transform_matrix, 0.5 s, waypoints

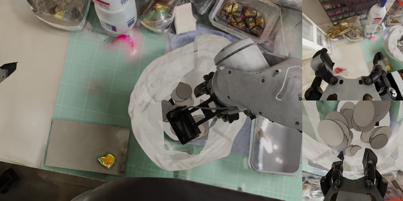R 377 -75 25, -6 9 -99, 77 64 1, 60. L 360 351 233, 80 -20 -56, -25 -97 0, 120. Camera 184 22 1030, 17 3 -98, 19 -98 0
right matrix: -0.639 0.766 -0.062 0.377 0.761 0.642 0.093 -0.075 0.111 0.013 -0.994 0.025; gripper: 0.060
left matrix: 0.542 -0.250 0.802 0.360 -0.144 -0.968 -0.205 0.351 0.828 -0.005 -0.560 0.233; gripper: 0.120

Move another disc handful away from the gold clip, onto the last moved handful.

right matrix: -0.777 0.621 -0.102 0.374 0.616 0.784 0.080 -0.067 0.130 0.000 -0.992 0.071; gripper: 0.059
